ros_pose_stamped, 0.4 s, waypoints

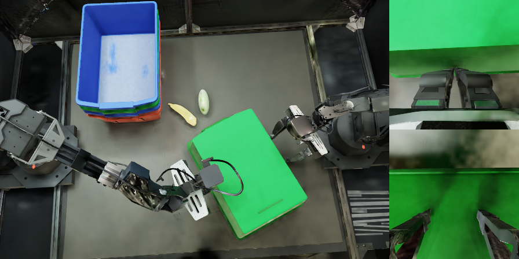R -52 -227 129, -31 68 -67, -91 -41 0, 65. L -132 -22 111, 25 -54 -80, -92 -38 -3, 0. Camera -285 9 1061, 31 -1 -95, -6 -100 -1
right_pose: {position: {x: -0.0520, y: -0.2273, z: 0.1288}, orientation: {x: -0.765, y: 0.498, z: 0.343, w: 0.221}}
right_gripper: {position: 0.0648}
left_pose: {position: {x: -0.1324, y: -0.0219, z: 0.1107}, orientation: {x: 0.787, y: -0.531, z: 0.270, w: 0.162}}
left_gripper: {position: 0.0000}

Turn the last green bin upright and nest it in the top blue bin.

right_pose: {position: {x: -0.0138, y: -0.2084, z: 0.2072}, orientation: {x: -0.713, y: 0.510, z: 0.390, w: 0.281}}
right_gripper: {position: 0.0652}
left_pose: {position: {x: -0.0626, y: -0.0229, z: 0.1985}, orientation: {x: 0.766, y: -0.540, z: 0.281, w: 0.206}}
